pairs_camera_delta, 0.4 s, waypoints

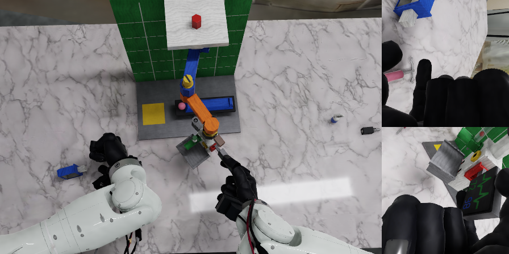R 79 87 945, -42 -88 22, 0 -24 -97, 41, tips -23 -128 201, -10 -177 195, -30 -137 94, -13 -136 82, 2 -128 80. L -245 88 1068, -59 41 70, -30 -91 29, 29, tips -34 148 186, -23 175 182, -29 139 86, -18 136 76, 1 130 70. Camera 1124, 0 -29 -96

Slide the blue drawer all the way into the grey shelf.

R: position x=-4 y=+4 z=+1 rotation rx=-0.3 ry=+0.2 rz=+2.1 grip=-41 thumb thumb_x=+0 thumb_y=+0 thumb_z=+0 index index_x=+0 index_y=+0 index_z=+0 | L: position x=-12 y=+2 z=+6 rotation rx=-1.3 ry=-4.9 rz=+0.9 grip=+4 thumb thumb_x=+0 thumb_y=+0 thumb_z=+0 index index_x=+0 index_y=+0 index_z=+0
